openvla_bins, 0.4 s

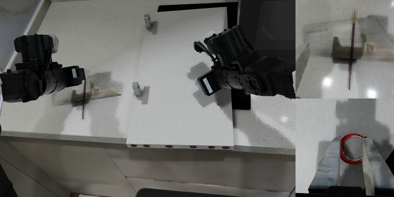R 161 -60 770, -20 -8 98, 86 -50 14, 28. L -212 -61 803, 11 -16 98, 98 -15 -13, 101. Camera 696, -19 -55 -81

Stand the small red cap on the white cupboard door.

108 145 107 127 120 117 43 131 141 139 121 129 128 75
